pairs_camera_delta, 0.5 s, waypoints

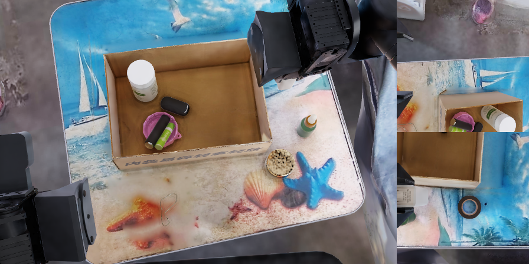R 155 -103 875, -3 21 98, 98 -17 7, 25. L -230 107 807, -5 -15 99, 99 -13 3, 64. Camera 985, 0 -27 -96

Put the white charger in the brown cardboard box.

R: position x=-111 y=+75 z=+27 rotation rx=+0.4 ry=+1.3 rz=+1.8 grip=-25 | L: position x=+0 y=+0 z=+0 rotation rx=+0.0 ry=+0.0 rz=+0.0 grip=+1
